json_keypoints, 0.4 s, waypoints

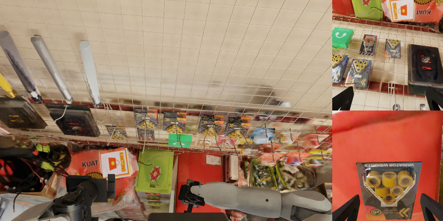R 347 -78 115, 10 -4 -99, 28 96 -1, 75. L 297 253 618, 58 -5 -81, 1 100 -6, 89. Camera 79 53 1434, 49 -1 -87, 0 -100 1
{"right": {"points": [335.6, -74.2, 234.7, 333.8, -123.9, 115.6, 360.4, -32.9, 115.0]}, "left": {"points": [227.1, 259.5, 715.4, 297.0, 307.9, 614.7, 296.4, 199.1, 621.0]}}

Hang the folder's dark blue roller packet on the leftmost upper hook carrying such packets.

{"right": {"points": [337.0, -73.5, 222.2, 331.8, -124.4, 103.5, 358.9, -32.2, 101.7]}}
